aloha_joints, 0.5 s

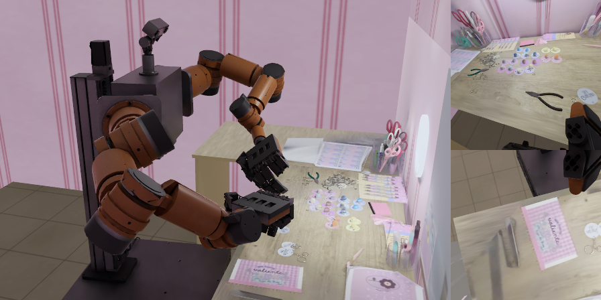R joints 118 -9 26 99 -136 -39 27, 470 -368 126, -17 15 -97, -89 -44 9, 51, tips -96 -74 149, -103 -125 153, -80 -144 150, -37 -90 43, -19 -109 34. L joints -165 -83 -156 -87 -137 -39 92, 503 -60 127, 42 14 -90, 65 -73 20, 51, tips -97 74 149, -104 126 152, -79 143 150, -37 91 42, -18 109 35. Torso joints 438. Base. Camera 582 -1640 856, -15 93 -34, 99 16 0
[-2.881, -1.453, -2.729, -1.513, -2.388, -0.682, 1.599, 0.34, -0.097, 0.074, 0.149, -0.104, 0.126, 0.152, -0.079, 0.143, 0.150, -0.037, 0.091, 0.042, -0.018, 0.109, 0.035, 2.057, -0.152, 0.455, 1.720, -2.365, -0.688, 0.468, 0.34, -0.096, -0.074, 0.149, -0.103, -0.125, 0.153, -0.080, -0.144, 0.150, -0.037, -0.090, 0.043, -0.019, -0.109, 0.034, 0.438, 0.000, 0.000, 0.000]

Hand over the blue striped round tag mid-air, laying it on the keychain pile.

[-2.890, -1.526, -2.787, -1.325, -2.534, -0.501, 1.598, 0.33, -0.097, 0.074, 0.149, -0.104, 0.126, 0.152, -0.080, 0.144, 0.150, -0.037, 0.091, 0.042, -0.018, 0.109, 0.035, 1.982, -0.179, 0.545, 1.707, -2.400, -0.673, 0.486, 0.33, -0.095, -0.074, 0.149, -0.104, -0.125, 0.153, -0.080, -0.144, 0.150, -0.037, -0.090, 0.043, -0.019, -0.109, 0.034, 0.438, 0.000, 0.000, 0.000]
